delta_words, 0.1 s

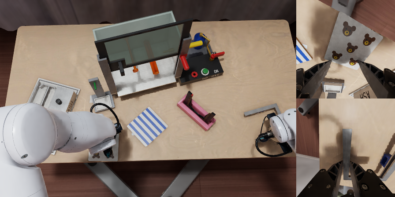R 467 972 184, 25 97 7, -28 0 96, 13. L -166 974 194, -8 98 19, -91 1 -41, 73. Camera 990, 0 95 32, 100 0 0

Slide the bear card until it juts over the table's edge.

R right 0 close 13 L right 6 down 1 near 20 ccw 3 open 1
